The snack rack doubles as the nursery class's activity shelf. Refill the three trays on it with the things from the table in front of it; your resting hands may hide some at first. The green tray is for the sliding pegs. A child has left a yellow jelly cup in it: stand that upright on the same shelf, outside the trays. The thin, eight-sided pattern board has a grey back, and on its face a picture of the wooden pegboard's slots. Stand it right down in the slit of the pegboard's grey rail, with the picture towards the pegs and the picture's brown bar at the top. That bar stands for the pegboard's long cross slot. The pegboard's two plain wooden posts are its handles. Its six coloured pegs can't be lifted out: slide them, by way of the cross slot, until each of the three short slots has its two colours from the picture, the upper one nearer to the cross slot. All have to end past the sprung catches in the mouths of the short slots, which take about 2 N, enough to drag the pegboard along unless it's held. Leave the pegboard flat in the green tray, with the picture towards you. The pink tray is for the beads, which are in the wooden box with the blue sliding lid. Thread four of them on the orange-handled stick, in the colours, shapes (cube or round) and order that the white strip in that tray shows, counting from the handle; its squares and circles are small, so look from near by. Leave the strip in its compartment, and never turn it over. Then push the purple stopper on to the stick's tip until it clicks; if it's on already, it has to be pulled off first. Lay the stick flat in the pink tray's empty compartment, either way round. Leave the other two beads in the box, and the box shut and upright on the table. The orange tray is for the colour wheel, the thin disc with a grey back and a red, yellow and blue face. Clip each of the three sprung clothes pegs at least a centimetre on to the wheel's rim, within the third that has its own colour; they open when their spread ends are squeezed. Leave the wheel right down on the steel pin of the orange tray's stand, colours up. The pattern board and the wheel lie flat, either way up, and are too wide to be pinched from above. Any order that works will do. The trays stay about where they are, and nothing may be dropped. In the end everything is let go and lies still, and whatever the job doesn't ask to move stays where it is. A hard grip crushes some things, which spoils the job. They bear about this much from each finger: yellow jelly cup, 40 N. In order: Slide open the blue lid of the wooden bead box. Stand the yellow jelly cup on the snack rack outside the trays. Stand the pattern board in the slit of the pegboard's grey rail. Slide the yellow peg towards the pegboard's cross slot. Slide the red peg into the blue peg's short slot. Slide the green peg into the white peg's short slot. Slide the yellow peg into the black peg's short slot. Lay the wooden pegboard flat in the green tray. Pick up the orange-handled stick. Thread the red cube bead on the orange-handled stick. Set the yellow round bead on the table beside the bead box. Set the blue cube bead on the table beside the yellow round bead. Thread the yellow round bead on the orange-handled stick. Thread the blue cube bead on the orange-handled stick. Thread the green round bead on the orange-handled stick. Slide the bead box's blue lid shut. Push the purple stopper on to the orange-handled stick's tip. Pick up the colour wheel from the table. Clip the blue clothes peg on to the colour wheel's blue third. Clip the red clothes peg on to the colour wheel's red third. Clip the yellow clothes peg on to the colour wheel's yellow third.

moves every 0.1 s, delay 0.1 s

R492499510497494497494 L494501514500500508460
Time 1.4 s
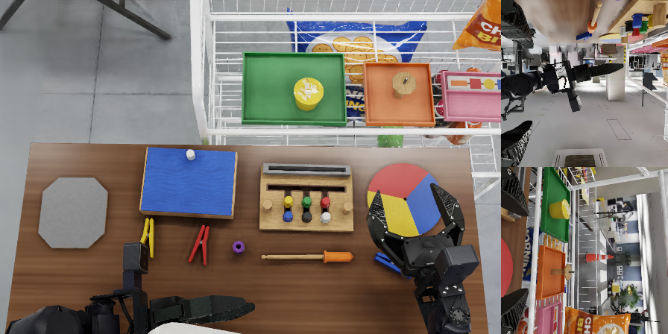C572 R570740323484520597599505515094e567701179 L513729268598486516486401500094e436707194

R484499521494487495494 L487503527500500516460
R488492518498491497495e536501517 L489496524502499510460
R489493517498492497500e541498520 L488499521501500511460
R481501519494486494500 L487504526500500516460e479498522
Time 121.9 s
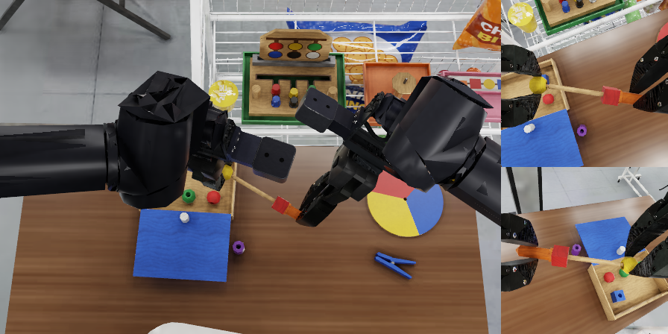C572 R526732300452582469526547584018e606663267 L496729319511599506464510407023e422631281

R496499489498498501490 L499497509502499500514
R495499491498498501490e501494503 L498496510503499500512
R496499493e501493503 L499496507502499500505
R498498496 L495489508500498499496
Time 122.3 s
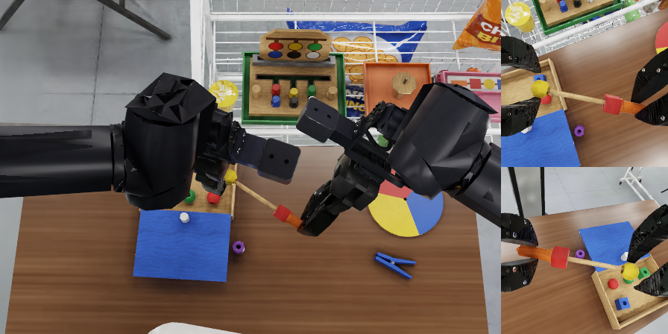C572 R526733297453582467525548584019e607662266 L497729319511599506464510407036e422631281

R498499496 L490483510499496498495
R498501497 L489501514498495497500
L491522513496495496500
R501500502500501500485 L490533507494495497500
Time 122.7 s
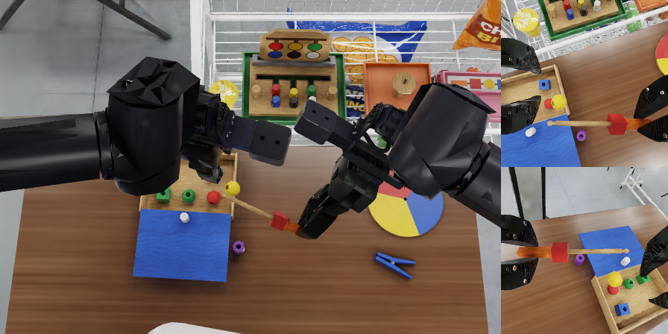C572 R525732295452581466524550584016e607662266 L495728323515599504469509405033e420631280

R501500503500501500485e502492503 L492522504496496499500
R501500503500501500485e502491503 L494517504497497499500
R503500503 L496516504497498498500
L494516504497498499500
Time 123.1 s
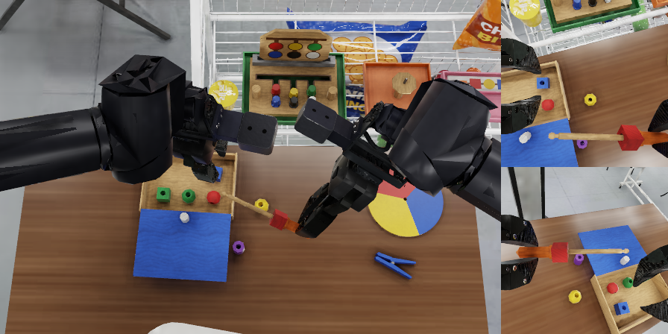C572 R525732296452581466524549584016e608660267 L493737325518598499474504404032e420638280

L495513503498498499500
L497510503e499512498
L497509503499498499500
L497508502
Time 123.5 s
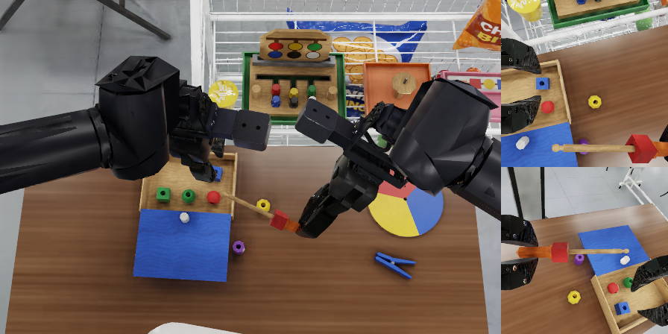C572 R525732296452581466524550583016e608660267 L492742327519598497476502403032e420642280

L496507502499498500500
Re501492502 L497506503499499500500
Re502492503 L498506503499499499500
R502500501 L498504501
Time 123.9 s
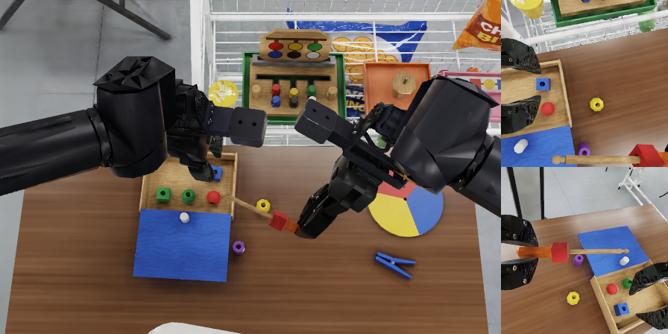C572 R525732296452581466524550583016e608659267 L491745327520598496478501403032e421644280

L498502500
L498500501
L498500501
L498500502
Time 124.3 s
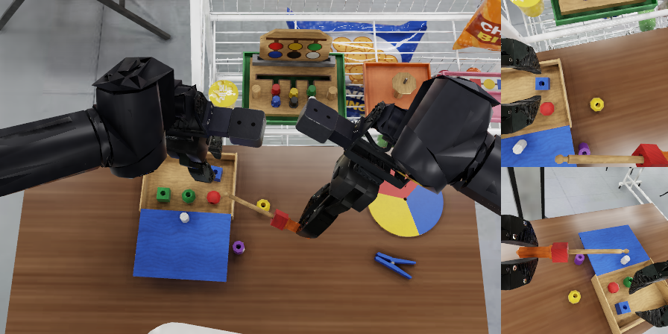C572 R526732296452581466524550583016e608658267 L491745327520598496478500402032e421645280

L499500501
hold
hold
hold
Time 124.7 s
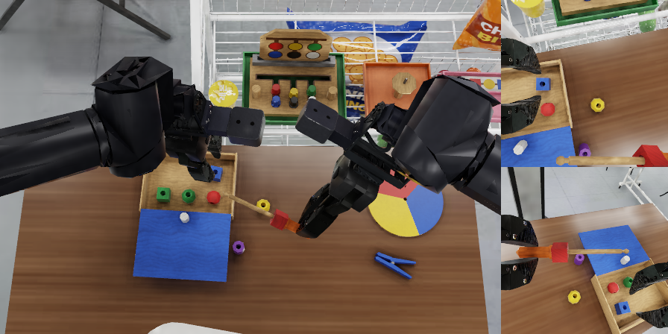C572 R525732296452581466524550583016e608658267 L490745327520598496478500402032e421645280

L499510501
L498521502
L499531499
L501536497
L501524497
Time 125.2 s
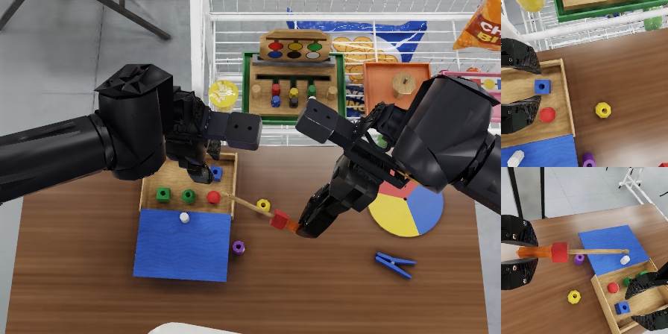C572 R525732296452581466524550583016e608658267 L490754329521598496479501402032e422649279

L501511497
L502504500
Re500494502 L502502500500501500468
Re500494502 L501501500500501500468
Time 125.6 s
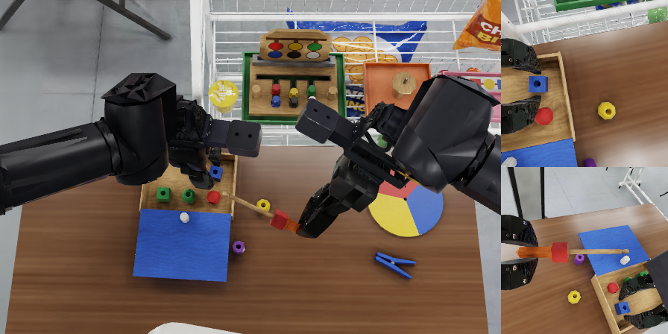C572 R525732296452581466524550583016e608657267 L490759328520598496478500402028e424652279

R502500502 L501500500500501500477
L501500499499501500480
L501500499499500500480
L501500500500500500480
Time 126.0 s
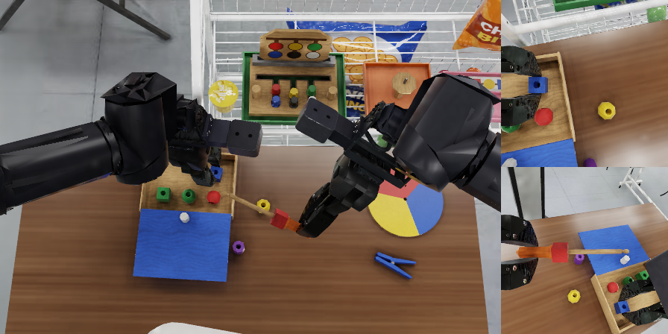C572 R526732296452581466524550583016e610656267 L490759328520598495478500403021e424652279

R514487491500498507490 L501481499
R528473484499497514490 L501462499
R537470480499498516490 L503454498498500492490
R534471477498497517490 L505456493496500485490e467492486
